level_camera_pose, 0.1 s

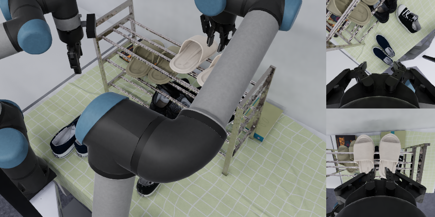R 166 610 758, -5 99 9, 77 9 -63, 30. L -284 700 768, -1 100 -1, 13 -1 -99, 85. Camera 1065, 0 78 63, 100 0 0
R542653440495599509577509437030 L429675442499600499513499401085

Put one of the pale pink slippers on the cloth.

R541657440496599509577509436030
